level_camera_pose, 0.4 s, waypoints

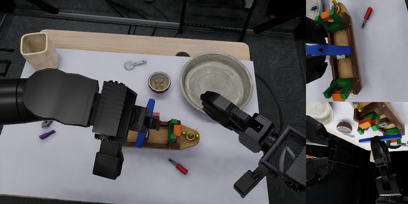R 131 557 251, -70 24 67, -26 -96 7, 26. L -22 632 222, 22 95 24, -95 15 27, 24. Camera 759, 0 91 41, 100 0 0
R533639313430524567474404507026 L494658306522595524405515527024

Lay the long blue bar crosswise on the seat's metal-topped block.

R533639313430524567474404507025 L493661303518595524402514515000
